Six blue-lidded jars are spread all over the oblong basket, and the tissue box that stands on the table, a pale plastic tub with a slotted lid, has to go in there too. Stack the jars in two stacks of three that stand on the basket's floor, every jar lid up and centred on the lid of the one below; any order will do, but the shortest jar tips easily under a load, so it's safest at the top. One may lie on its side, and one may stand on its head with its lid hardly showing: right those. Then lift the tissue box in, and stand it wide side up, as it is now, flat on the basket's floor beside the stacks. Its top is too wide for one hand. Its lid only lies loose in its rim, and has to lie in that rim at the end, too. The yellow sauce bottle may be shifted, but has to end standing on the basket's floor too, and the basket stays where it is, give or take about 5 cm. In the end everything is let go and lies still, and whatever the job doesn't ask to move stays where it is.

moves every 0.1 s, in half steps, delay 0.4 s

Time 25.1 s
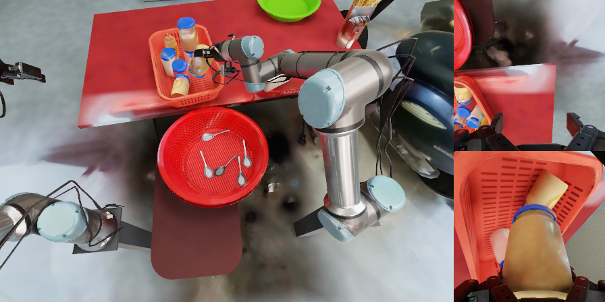C564 R465684452435555552424453454074 L348632370497588548400501493088

R487496508494508511490
R480492511491514520490
R470492515484518527490
R464488518481524535490
R457484521476528542490
R453482522471530549490
R449480522468532554490
R445480523465532558490
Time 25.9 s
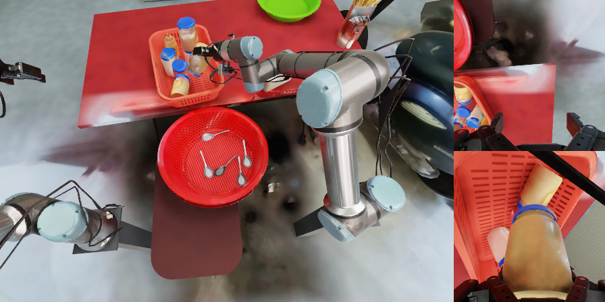C564 R463682454434552553426446460074 L348632370497588548400501493088

R445480521463532562490
R444480519462532565490
R444480515460530567490
R447480512460528567490
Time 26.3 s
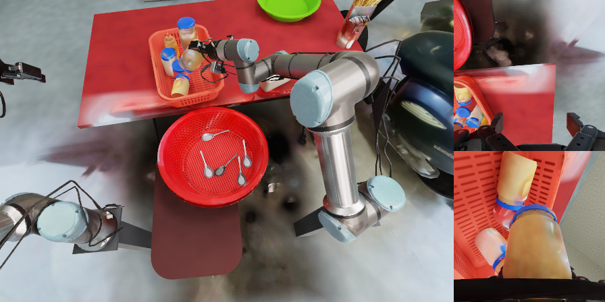C564 R458680456431545556434429476074 L348632370497588548400501493088

R449482510462524565490
R453484507463520562490
R458486505465518558490
R462488502468514552490
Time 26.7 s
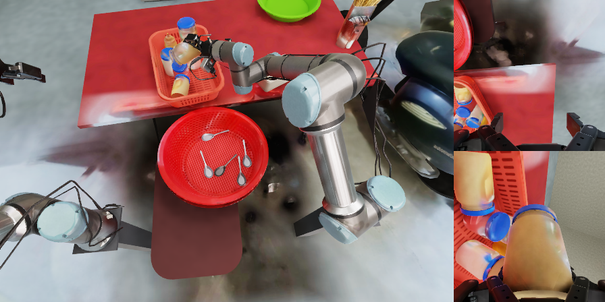C564 R451677459428536560453412496074 L348632370497588548400501493088

R467490499473512545490
R473494498477508536490
R482496499484506527490
R488500498489502518490
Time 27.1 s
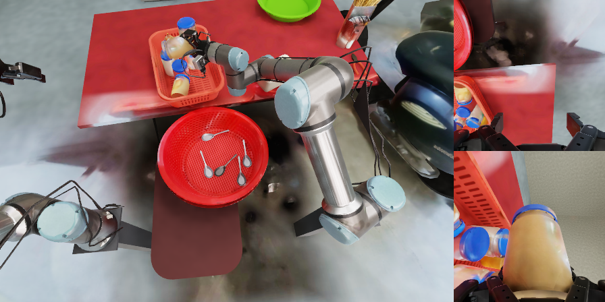C564 R446675460426526562478403514074 L348632370497588548400501493088

R492502499493502509490
R494502499497500505490
R496504499
R496504499
